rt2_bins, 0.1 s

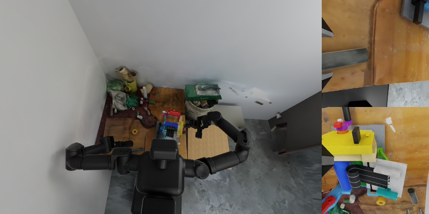R 370 -190 239, 4 62 -79, 7 78 62, 0. L 166 278 84, 7 -52 -85, -99 -11 -1, 52. Camera -85 14 1424, 47 2 -88, 9 -100 2

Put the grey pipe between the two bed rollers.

0 128 128 128 128 128 128 255 125 132 126 129 129 133 130
